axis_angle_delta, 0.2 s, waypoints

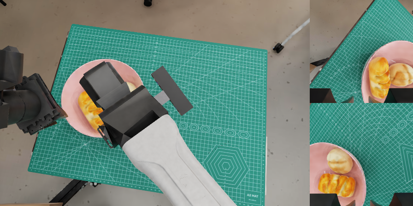R 319 75 127, 31 3 -95, -68 -69 -25, 27. L 325 220 123, 40 -1 -92, 56 -79 25, 28. Camera 197 -14 690, 32 4 -95, 13 -99 0

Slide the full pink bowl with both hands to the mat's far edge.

right position: 0.4 -0.3 -2.8; rotation: -0.79 0.61 0.01 0.7; gripper: 2.8
left position: 0.7 -0.4 -2.2; rotation: -0.46 -0.30 -0.83 0.6; gripper: 2.8
